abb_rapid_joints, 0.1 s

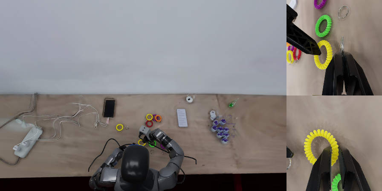R joints -60 -30 48 10 39 62 35, 269 -19 26, -2 51 -86, 87 -41 -27, 9. L joints -3 34 -24 -26 38 -3 -46, 202 11 34, 34 -71 -61, -76 18 -63, 1. Camera -92 -14 1211, 52 2 -85, 6 -100 2
T_ROB_R: MoveAbsJ [-60.1,-30.5,48.4,10.0,39.1,62.5,34.9], vmax, fine, tool0;
T_ROB_R: g_MoveTo 8.8;
T_ROB_L: MoveAbsJ [-3.4,33.7,-24.4,-25.7,38.2,-2.9,-46.1], vmax, fine, tool0;
T_ROB_L: g_MoveTo 1.1;

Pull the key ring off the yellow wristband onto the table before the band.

T_ROB_R: MoveAbsJ [-60.6,-29.0,50.2,15.0,37.2,58.5,36.6], vmax, fine, tool0;
T_ROB_R: g_MoveTo 0.0;
T_ROB_L: MoveAbsJ [-4.3,32.9,-26.3,-21.6,40.4,-5.4,-43.1], vmax, fine, tool0;
T_ROB_L: g_MoveTo 0.0;
